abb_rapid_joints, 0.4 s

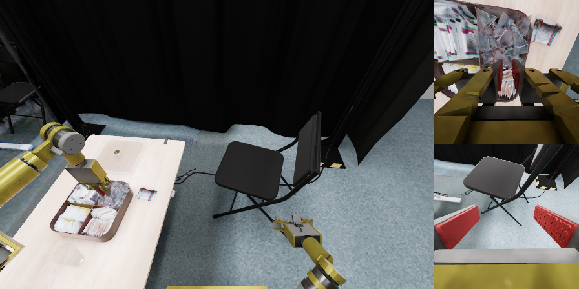R joints -120 95 -126 104 -54 -47 -133, 430 -291 58, 71 -1 -70, 2 -100 4, 83. L joints -118 -66 125 -85 -35 94 -28, 501 463 132, 2 -2 -100, -2 -100 2, 15. Torso joints 238. Base. Camera 60 -2 890, 69 0 -73, 0 -100 0
T_ROB_R: MoveAbsJ [-119.9,94.7,-126.0,104.3,-54.1,-47.4,-133.4], vmax, fine, tool0;
T_ROB_R: g_MoveTo 83.0;
T_ROB_L: MoveAbsJ [-117.8,-66.2,124.9,-84.7,-34.9,94.1,-27.9], vmax, fine, tool0;
T_ROB_L: g_MoveTo 14.8;
Set_torso [237.5];
Set_base [0.0,0.0,0.0];

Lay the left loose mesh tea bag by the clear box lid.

T_ROB_L: MoveAbsJ [-119.2,-65.7,126.6,-83.3,-35.2,94.9,-24.9], vmax, fine, tool0;
T_ROB_L: g_MoveTo 15.6;
